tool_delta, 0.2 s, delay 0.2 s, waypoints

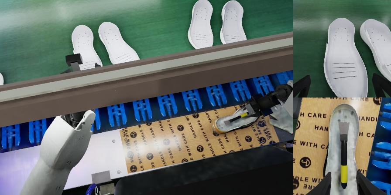R 473 1035 307, -39 91 -16, -39 -1 92, 35. L -218 709 368, -18 48 86, 98 0 20, 89. Camera 793, 0 94 35, 100 0 0

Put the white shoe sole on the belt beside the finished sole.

R500501499500500500501 L474501461500502500501
